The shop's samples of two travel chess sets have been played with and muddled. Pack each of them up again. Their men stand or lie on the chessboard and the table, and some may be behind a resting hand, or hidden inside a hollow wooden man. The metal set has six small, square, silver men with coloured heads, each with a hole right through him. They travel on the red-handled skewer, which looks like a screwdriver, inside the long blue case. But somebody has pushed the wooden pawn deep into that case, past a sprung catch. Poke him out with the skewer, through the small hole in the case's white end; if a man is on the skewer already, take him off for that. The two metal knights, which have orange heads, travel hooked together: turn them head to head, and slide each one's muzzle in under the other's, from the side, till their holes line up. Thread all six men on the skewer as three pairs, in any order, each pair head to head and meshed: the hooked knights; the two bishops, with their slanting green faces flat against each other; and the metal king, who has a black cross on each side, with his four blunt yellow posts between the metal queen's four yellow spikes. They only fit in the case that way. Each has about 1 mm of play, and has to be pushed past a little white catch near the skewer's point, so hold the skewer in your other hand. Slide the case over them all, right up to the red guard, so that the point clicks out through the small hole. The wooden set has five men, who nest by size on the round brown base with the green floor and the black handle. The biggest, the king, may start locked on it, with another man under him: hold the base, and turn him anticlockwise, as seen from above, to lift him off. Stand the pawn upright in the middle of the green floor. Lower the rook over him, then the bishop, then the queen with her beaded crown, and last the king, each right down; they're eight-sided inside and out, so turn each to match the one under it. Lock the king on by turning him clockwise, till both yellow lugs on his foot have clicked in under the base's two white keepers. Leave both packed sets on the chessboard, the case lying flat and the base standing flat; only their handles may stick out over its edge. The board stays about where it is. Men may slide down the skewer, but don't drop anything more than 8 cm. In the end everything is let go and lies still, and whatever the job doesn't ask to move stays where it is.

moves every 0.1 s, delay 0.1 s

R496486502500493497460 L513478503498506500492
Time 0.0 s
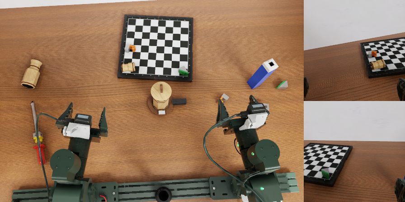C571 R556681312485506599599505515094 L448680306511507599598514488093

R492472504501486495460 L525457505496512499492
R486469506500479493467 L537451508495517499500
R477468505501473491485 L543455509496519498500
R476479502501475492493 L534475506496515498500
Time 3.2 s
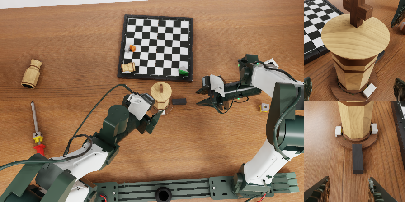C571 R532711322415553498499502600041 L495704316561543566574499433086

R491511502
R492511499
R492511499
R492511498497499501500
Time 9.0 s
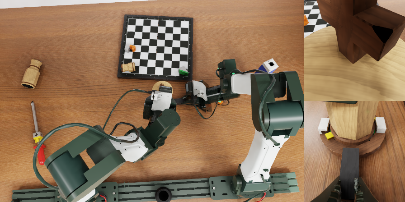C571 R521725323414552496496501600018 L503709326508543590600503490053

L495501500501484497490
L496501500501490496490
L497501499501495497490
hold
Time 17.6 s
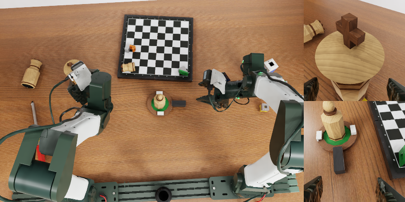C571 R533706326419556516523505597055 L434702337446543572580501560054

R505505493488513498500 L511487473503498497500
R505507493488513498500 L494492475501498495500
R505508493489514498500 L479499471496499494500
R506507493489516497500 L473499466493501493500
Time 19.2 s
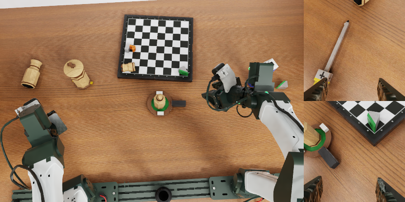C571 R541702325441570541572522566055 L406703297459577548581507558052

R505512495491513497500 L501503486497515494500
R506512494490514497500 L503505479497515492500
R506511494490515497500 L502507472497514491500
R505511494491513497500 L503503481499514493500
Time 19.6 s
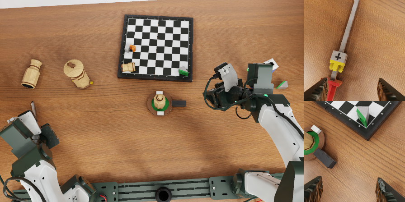C571 R542701325448573544580524555055 L403707286469585543585504553052

R506511494491514497500 L503499482502516496500
R507512494491515496500 L502496477502517497500
R507510495491516496500 L500495472502518499500
R506511495492513496500 L499492483504518501500
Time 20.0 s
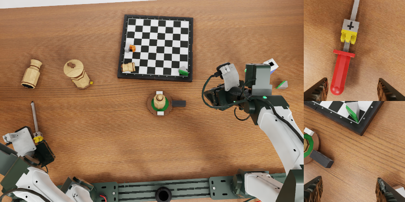C571 R544702325456577546587525543055 L403710273479589540588498548052

R508510496491516496500 L495505499505518504500
R510508497491519495500 L492520509504517504500
R509506499493517496500 L497524509503512501500
R510503502493520495500 L509521504502507496500
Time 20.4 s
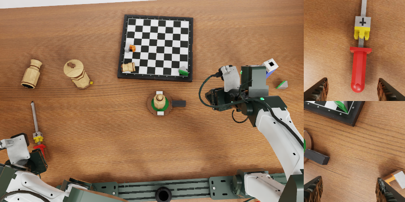C571 R545704323465582544593525527055 L398713273480588544593504535052

R511502503492522495500 L511510503503504496500
R512500504492525494500 L508504504504503498500
R514501505492527494500 L508504504504502497500
R515503504491528493500 L508504504503502497500
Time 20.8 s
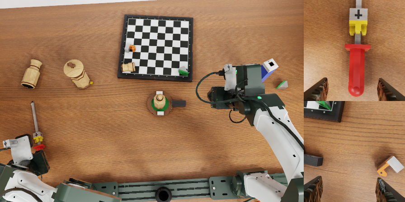C571 R548703322477587542597523506055 L399715272482588544594503533052

R516505504491529493500 L508504504503501497500
R516506504491529493500 L506503503503501497500
R515506504491529493500 L504502503
R515507504491528492500 L502500502
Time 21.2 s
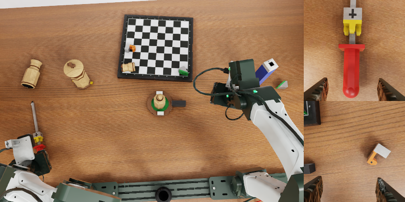C571 R551703322492593536596517478055 L401716273484587546595500532052

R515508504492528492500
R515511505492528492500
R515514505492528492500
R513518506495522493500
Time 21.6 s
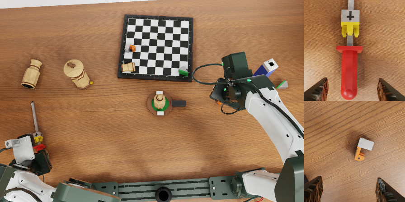C571 R555706322505597525587508452055 L401715274485587547595500532052

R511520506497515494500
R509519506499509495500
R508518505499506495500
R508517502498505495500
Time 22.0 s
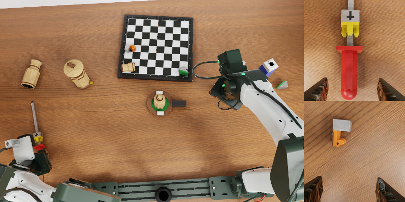C571 R556709324510597523582506443055 L401715274485587547595500532052

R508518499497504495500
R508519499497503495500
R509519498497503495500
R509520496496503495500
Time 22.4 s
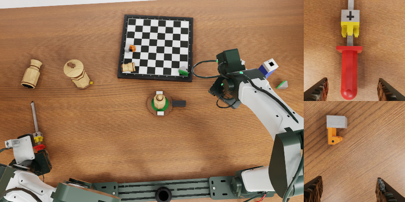C571 R556712325510597523581505441055 L401715274485587547595500532052

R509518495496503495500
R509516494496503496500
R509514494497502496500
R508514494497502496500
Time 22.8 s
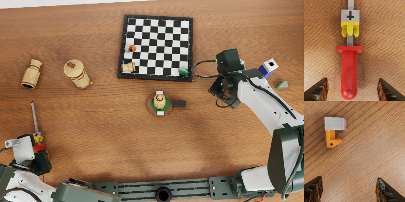C571 R557713326511597523580505440055 L401715274485587547595500532052

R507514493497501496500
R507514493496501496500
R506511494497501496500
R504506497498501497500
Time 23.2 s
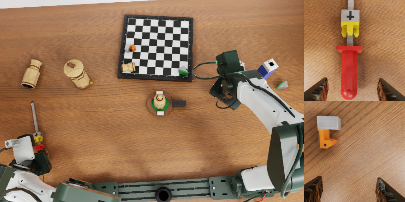C571 R558715324513597520580502439055 L401715274485587547595500532052

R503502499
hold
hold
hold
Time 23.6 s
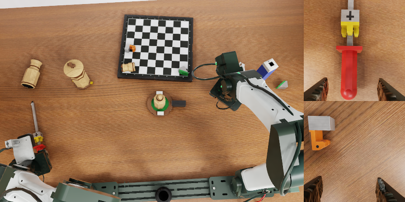C571 R559716324515597520579500439055 L401716274485587547595500532052

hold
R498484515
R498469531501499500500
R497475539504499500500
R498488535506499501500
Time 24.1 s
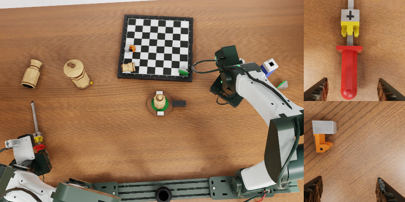C571 R558711330516597519579499438055 L401716274485587547595500532052

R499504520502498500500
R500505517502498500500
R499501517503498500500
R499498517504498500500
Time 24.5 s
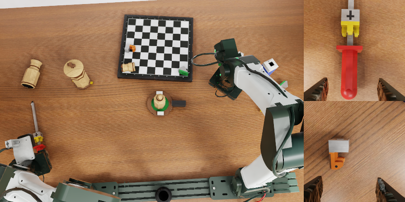C571 R558715333516597518579498438055 L401716274485587547595500532052

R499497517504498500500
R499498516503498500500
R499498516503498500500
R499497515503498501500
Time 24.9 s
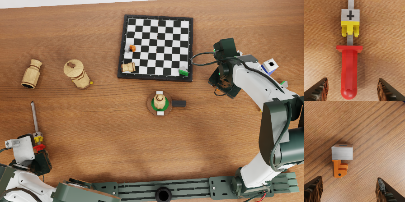C571 R558717335516597518579498438055 L401716274485587547595500532052

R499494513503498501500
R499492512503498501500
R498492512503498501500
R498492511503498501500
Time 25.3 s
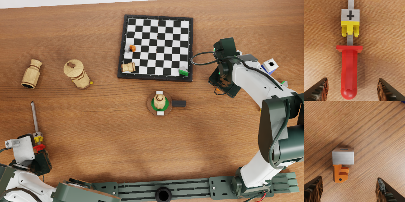C571 R559718336516597518579499438055 L401716274485587547595500532052

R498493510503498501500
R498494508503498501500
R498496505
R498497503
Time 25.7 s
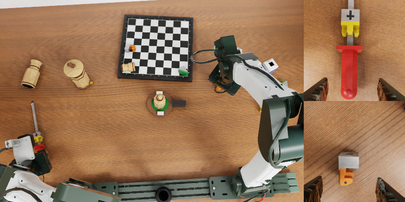C571 R559716338516597521580500440055 L401716274485587547595500532052

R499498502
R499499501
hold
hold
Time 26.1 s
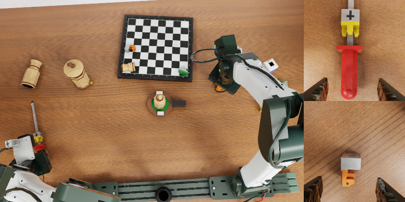C571 R558716339515596521580501440055 L401716274485587547595500532052

hold
R501511502499501500500 L495510505
R503524504 L491521511
R505532503 L493526513
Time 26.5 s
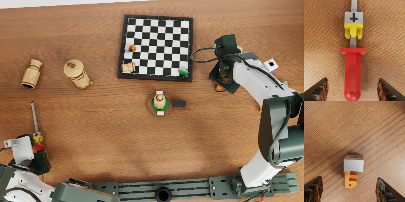C571 R558717341515596524580503440055 L398717275481586548595503532052

R506535497495500499500 L501526512499498497500
R505527491494500499500 L502515508499498498500
R503519487494500499500 L502507504499498498500
R502513487495500499500 L501502502
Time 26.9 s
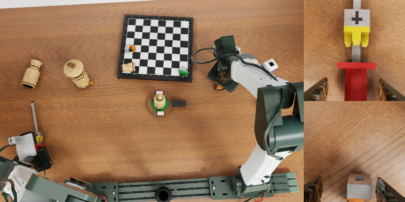C571 R559723344515596524579503439055 L398724277484587546595500532052

R502512488496500499500 L500500503
R502512488496500499500 L500500503
R502512488496500499500 L500500503
R502509490496500500500 L500500502
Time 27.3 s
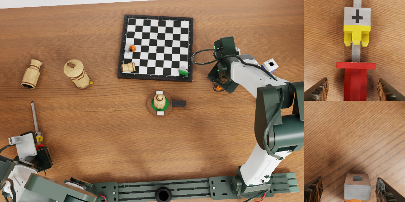C571 R559725342515596522579502439055 L398724277484587546594500533052

R501506494
R501503497499500500460 L501500501500500500460
R501502498499500500460 L501500501500500500460
R500501499499500500465 L500500500500500500469
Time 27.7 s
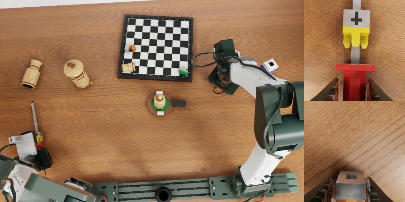C571 R560726341515597521580501439024 L398724278484588546594500533020

R500500499500500500477 L500500500500500500481
R500500500500500500477 L500500500500500500481
R500500499500500500477 L500500500500500500481
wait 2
R499485507504500500490 L493488503502500504490
R498469515507500501490 L486475506503500507490
R497463520505502501490 L487461508503501507490
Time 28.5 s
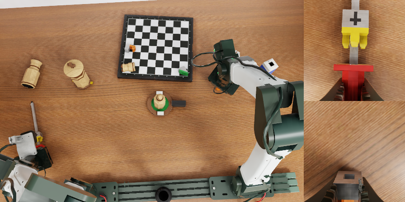C571 R560726340515597519580500439024 L398724277484588545594500533020

R494457528505504501490 L487449511504502507490
R494462531507504501490 L485452513504502508490
R492470535507510501490 L487456522504506506490
R491477538504515501490 L492459529502510502490
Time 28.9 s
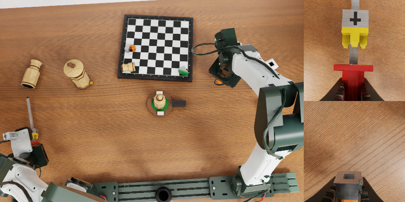C571 R559716345515597519578500437024 L398713280484587546595502530020

R492480538505516501490 L492463529502510501490
R492482532506518500490 L492469535503511502490
R492484522505520499490 L494475541503514501490
R492487517505519499490 L496479539503513501490
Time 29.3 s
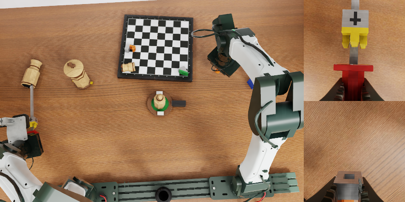C571 R557714353517597514566499425024 L398707290492588547599500516020

R492489512505520499490 L495485540503514501490
R493489507505521499490 L496492543504516501490
R494489506505519499490 L496494541504515502490
R495491502505519499490 L496501539505515502490
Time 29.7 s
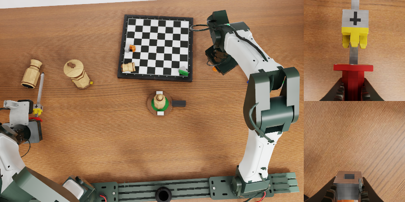C571 R556714353520598510552499414024 L399708300501589545600498502020

R495492498505519499490 L496507539505515502490
R495494495504519498490 L497513538505515501490
R495498482504521498490 L498518532505514501490
R496501470504523499490 L497521528506512502490
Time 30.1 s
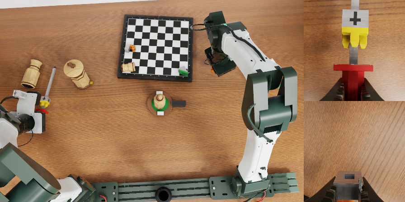C571 R555715350521597506536498407024 L399717309507589545599498490020

R498498473505519499490 L497514522506509502490
R497494482508516499490 L500510514504507500490
R497496488509512499490 L502506509504505499490
R498500485506510499490 L502505508504504499490
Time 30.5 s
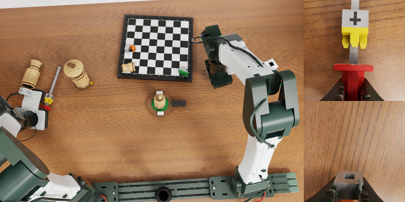C571 R554720339523597502520497402024 L397723313507588546599500485020

R499500487506508499490 L503504506503504499490
R498499495506505499490 L504502504503504499490
R497497501505503499490 L504501504502504499490
R497497505505502499490 L504500503502503499490
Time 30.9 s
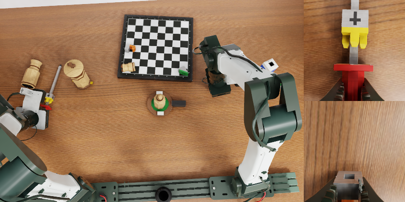C571 R555724334523597500515497401024 L397724314507588547599500485020

R498498505504501499490 L504500503502503499490
R498501503503501498490 L504500503502503499490
R498503502 L504499503502503499490
R498505502 L503499502501503499490
